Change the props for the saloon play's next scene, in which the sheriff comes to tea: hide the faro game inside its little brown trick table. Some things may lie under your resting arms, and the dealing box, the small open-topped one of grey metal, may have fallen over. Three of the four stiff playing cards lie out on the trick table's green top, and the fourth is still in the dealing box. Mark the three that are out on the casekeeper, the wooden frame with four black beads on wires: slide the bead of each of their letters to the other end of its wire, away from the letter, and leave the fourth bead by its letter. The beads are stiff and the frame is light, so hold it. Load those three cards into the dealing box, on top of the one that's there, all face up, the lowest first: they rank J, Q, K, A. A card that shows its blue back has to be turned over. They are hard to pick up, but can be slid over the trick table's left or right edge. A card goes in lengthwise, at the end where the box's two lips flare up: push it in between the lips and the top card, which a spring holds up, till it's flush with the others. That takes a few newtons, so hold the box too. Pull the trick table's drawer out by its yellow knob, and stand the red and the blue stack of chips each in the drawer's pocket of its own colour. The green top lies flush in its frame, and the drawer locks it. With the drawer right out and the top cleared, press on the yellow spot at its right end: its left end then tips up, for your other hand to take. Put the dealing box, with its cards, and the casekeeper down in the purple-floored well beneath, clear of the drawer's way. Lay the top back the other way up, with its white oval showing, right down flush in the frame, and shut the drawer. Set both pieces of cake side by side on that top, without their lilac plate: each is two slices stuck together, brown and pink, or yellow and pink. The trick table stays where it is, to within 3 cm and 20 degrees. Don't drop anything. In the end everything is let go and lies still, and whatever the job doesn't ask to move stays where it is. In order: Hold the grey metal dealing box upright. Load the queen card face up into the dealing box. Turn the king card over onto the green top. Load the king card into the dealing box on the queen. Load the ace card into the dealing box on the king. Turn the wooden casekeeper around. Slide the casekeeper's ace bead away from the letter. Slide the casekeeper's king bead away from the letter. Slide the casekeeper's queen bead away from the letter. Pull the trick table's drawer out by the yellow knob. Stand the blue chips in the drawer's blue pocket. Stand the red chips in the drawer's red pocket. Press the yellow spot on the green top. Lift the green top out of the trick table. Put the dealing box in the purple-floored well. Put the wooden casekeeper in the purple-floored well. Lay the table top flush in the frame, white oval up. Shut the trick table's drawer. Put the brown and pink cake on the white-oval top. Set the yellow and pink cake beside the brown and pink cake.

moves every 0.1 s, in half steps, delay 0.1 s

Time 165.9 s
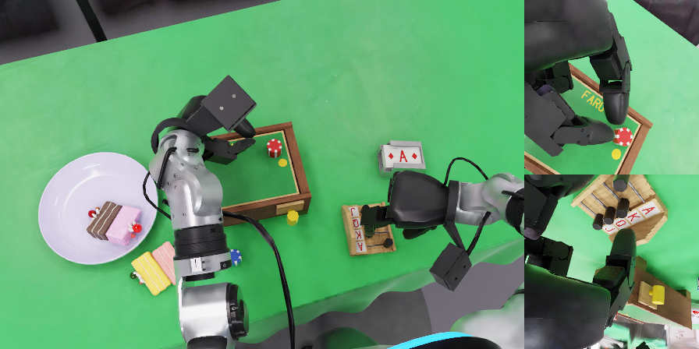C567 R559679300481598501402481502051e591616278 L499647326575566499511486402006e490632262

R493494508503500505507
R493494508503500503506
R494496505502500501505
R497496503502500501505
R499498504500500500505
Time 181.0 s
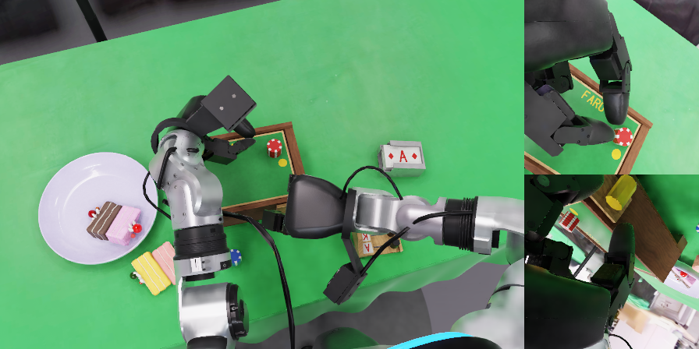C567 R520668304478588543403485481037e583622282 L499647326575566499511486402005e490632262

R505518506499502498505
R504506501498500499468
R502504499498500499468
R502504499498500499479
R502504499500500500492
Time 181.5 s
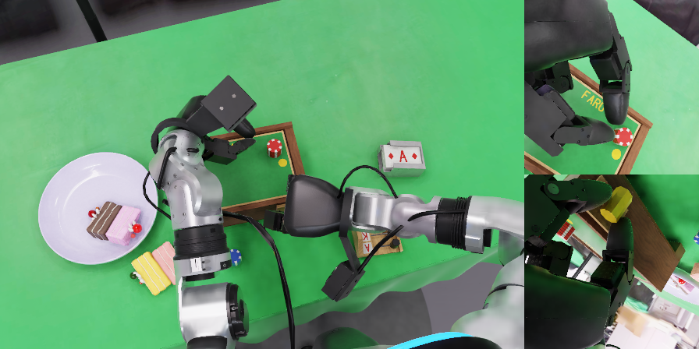C567 R520671305479588542403485481017e582623283 L499647326575566499511486402005e490632262

R502504501
R502504501
R502504501
R506504481
R510504461
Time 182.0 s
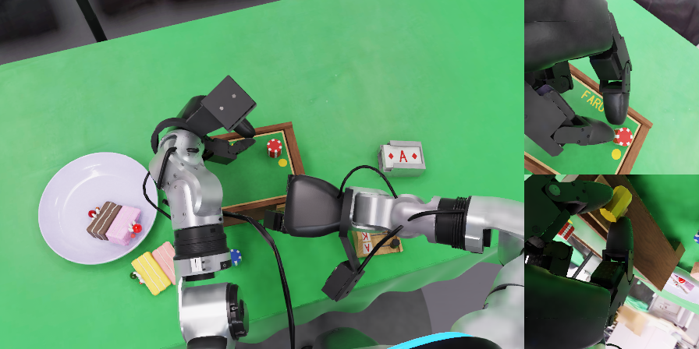C567 R520671305478588542403485481016e582623282 L499647326575566499511486402005e490632262

R513504443
R514504439
R514504439
R514504439
R515504438
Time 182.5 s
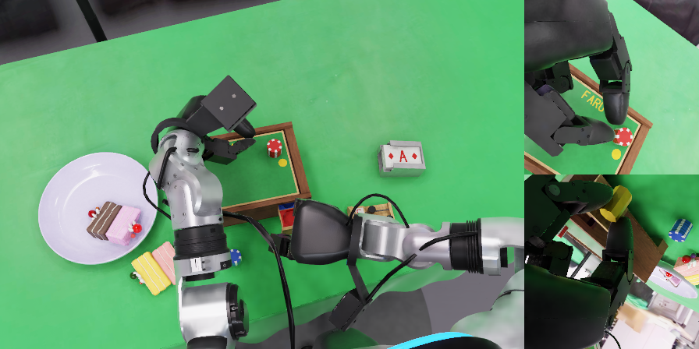C567 R522671294478588543403484482016e586624278 L499647326575566499511486402005e490632262

R514504439
R511504457
R507504475
R506504487
R505504489
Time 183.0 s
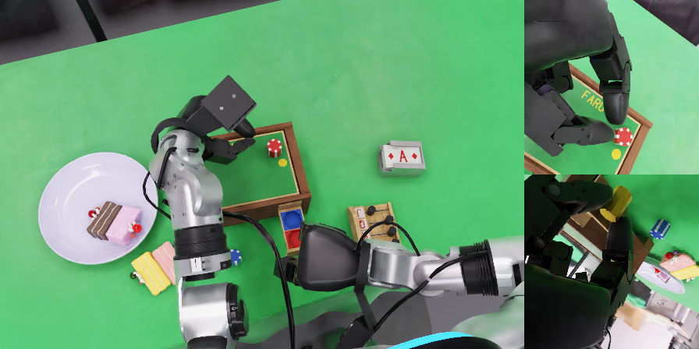C567 R523671287478587543403484482016e589625275 L499647326575566499511486402005e490632262

R505504489
R505504489497498495528
R504504493497498497528
R501504496499500498519
R496500499499500502513
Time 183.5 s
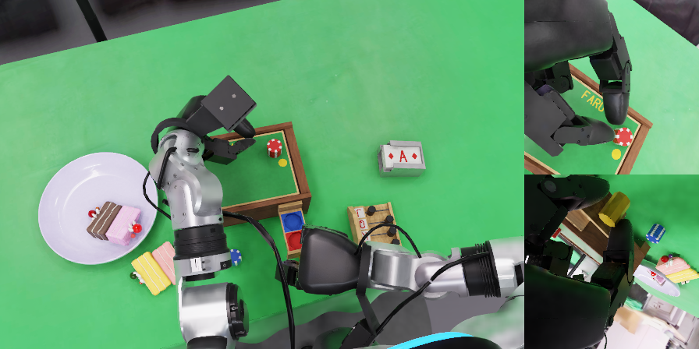C567 R524672285480589542403487481026e589625274 L499647326575566499511486402005e490632262

R496498501499500502510
R496496499501500502508
R496496499501500502507
R496498499501500502506
R496498499499498502505
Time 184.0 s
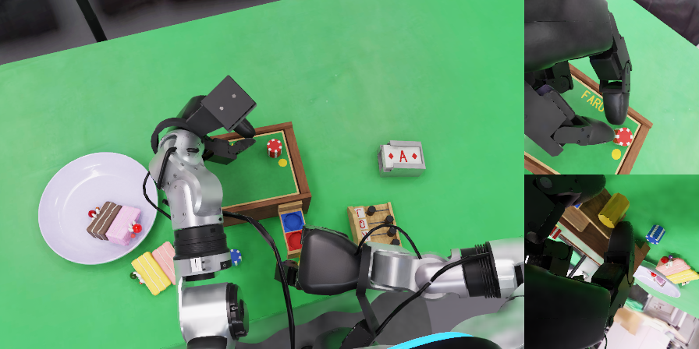C567 R524672285480588542403486482032e589625274 L499647326575566499511486402005e490632262

R497480503494498500505
R496464507486498498505
R497452510480498496505
R497450510478498496505
R498466506486498498505
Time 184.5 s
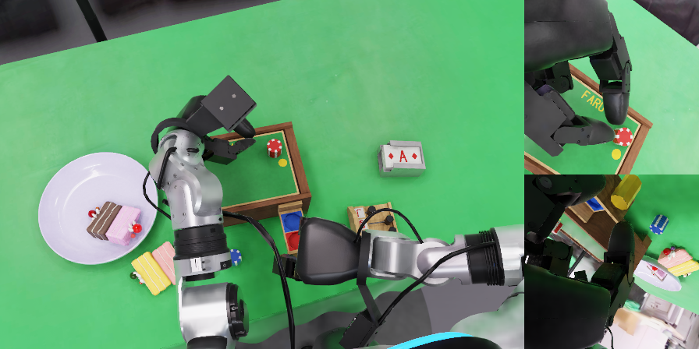C567 R524666287480591535403486481032e590622277 L499647326575566499511486402005e490632262

R499482502492500500505
R501494504498502499505
R502496507500502500505
R500496506502502501505
R500496506502502501505
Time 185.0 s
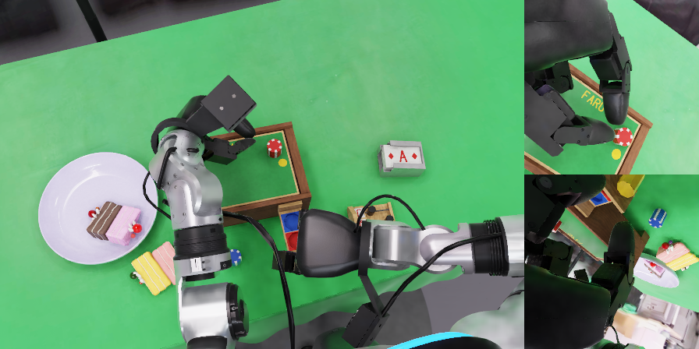C567 R523663286480593530403485481032e590619278 L499647326575566499511486402005e490632262

R500498506502502501505
R501498504500502500505
R501498502500502500505
R501500502501500498505
R499500502501500498505
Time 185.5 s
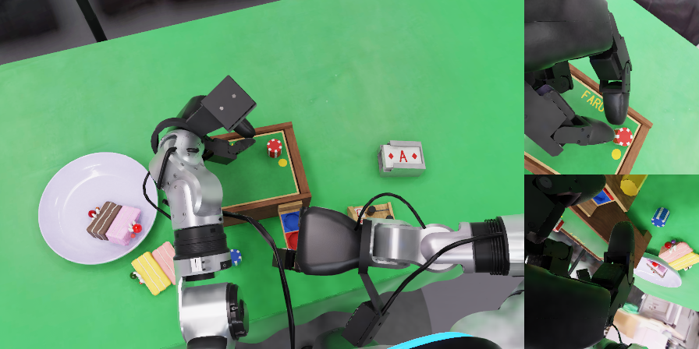C567 R524663287480593531403485482032e590619278 L499647326575566499511486402005e490632262

R500500500500500500505
R499502498500500500505
R498500499500500500505
R472496504505496497507 L480494490
R448492507508494494507 L460486482
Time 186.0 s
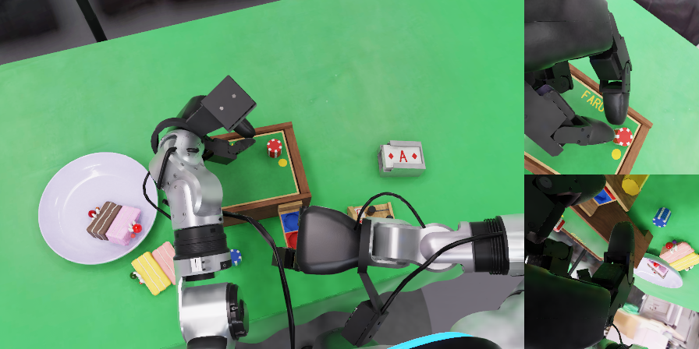C567 R523662287481593531403486481032e588620278 L499647326575566499511485402005e489632262

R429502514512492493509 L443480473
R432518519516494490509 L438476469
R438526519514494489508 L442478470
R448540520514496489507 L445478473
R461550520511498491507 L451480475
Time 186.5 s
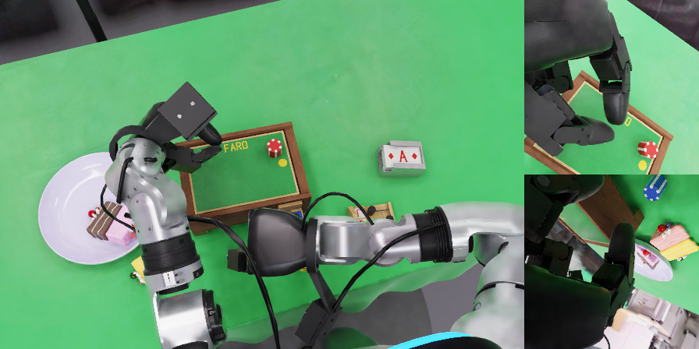C567 R507664289481591536404490473037e575626285 L486643320574567499512485402005e483633259

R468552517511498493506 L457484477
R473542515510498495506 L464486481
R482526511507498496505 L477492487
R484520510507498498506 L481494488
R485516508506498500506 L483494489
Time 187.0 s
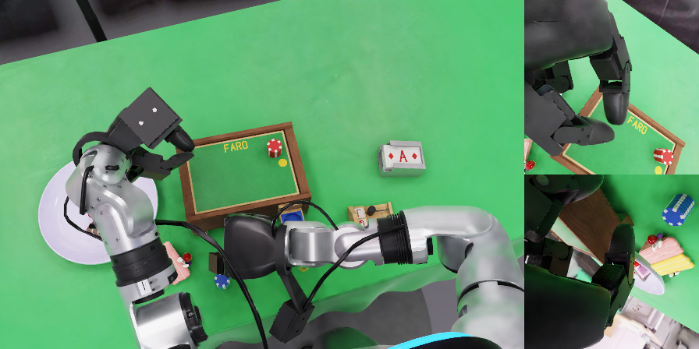C567 R501673291485591540404496472038e566631285 L478640317575567499511485402005e478633258

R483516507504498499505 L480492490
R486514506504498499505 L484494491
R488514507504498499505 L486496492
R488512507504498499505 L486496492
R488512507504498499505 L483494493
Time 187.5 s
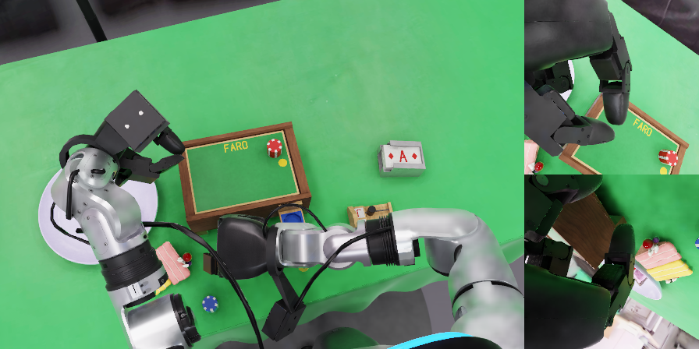C567 R498676291485590541404497471039e563632285 L475639315575566499511486402005e476633257

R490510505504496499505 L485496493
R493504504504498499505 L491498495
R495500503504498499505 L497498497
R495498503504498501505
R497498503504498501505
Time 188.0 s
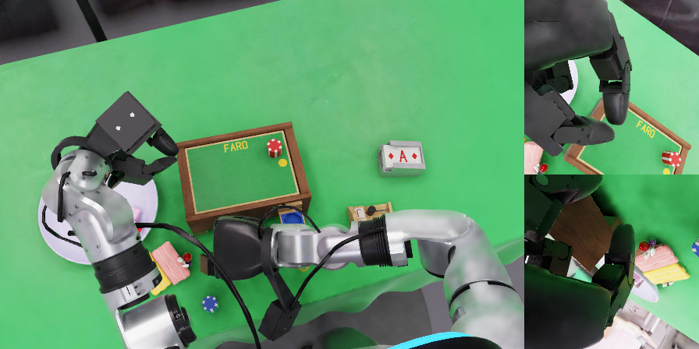C567 R497678292486590542404498470039e561633285 L473638314575566499511486402005e475632257

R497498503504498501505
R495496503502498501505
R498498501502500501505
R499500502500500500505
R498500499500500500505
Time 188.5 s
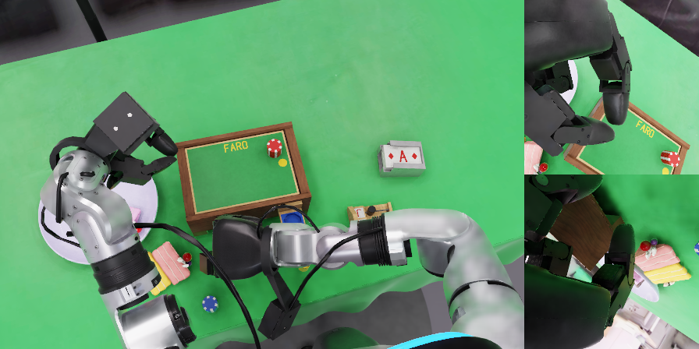C567 R497678292485589543405499470039e561633285 L473638314575566499511486402005e475632257

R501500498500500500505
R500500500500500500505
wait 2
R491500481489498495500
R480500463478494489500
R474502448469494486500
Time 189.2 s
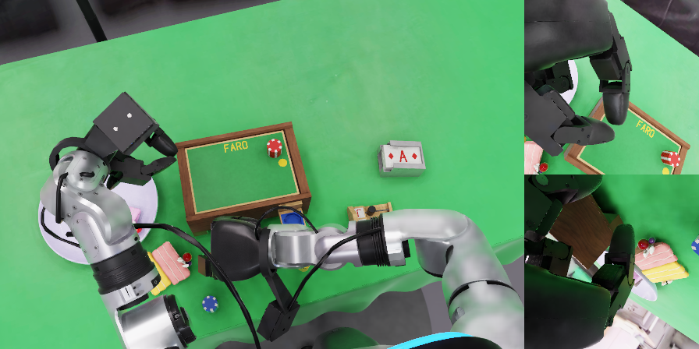C567 R496678290486590540405499468039e560633285 L473638314575566499511486402005e474632257

R474502448465494485500
R484500468476498489500
R487500473480498490500
R485498473479498492500
R481498471478498491500
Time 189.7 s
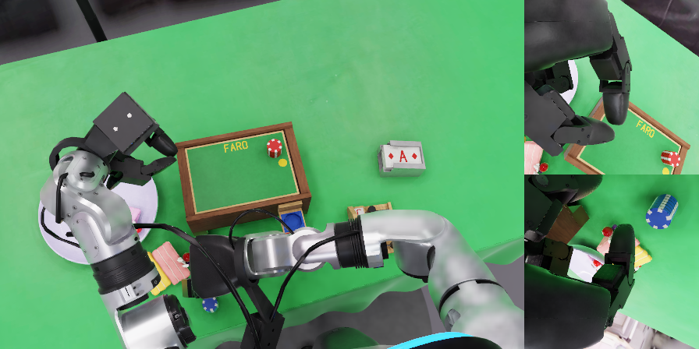C567 R491678281492597522407501464039e553633284 L473638314575566499511486402005e474632257

R487498480483498493500
R490498484487500494500
R492498485489500495500
R490498484489500497500
R490498484489498497500
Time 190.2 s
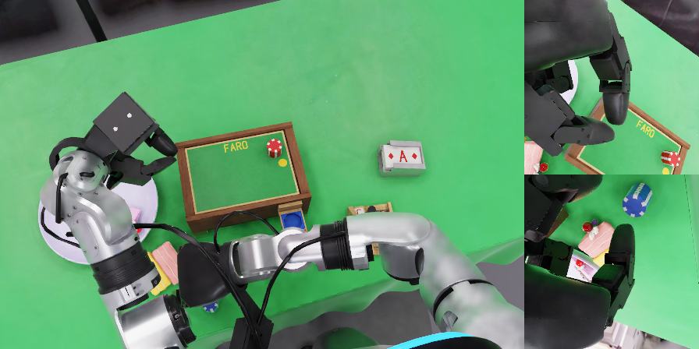C567 R488678276497599512407501462039e549633284 L473638314575566499511486402005e474632257

R489498486489498497500
R489496486489498497500
R493496489490500497500
R496496493492502498500
R497496497
